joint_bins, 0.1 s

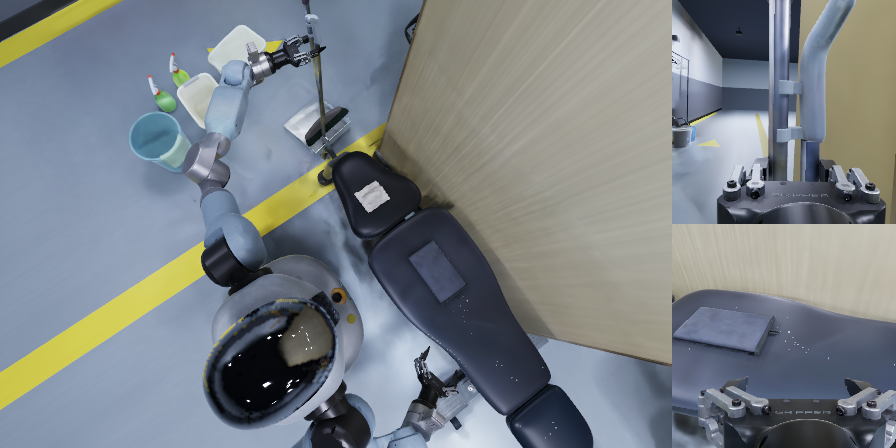R joints -111 77 72 135 19 -33 -38, 297 -335 565, 78 21 -59, 25 -97 -2, 104. L joints 47 -32 -44 -41 -53 -7 57, 560 721 686, 99 -17 0, -17 -99 2, 50. Camera 143 26 1634, 11 16 -98, 82 -57 0

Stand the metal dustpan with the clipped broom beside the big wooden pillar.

128 128 128 128 128 128 128 255 128 127 129 129 128 127 128 25
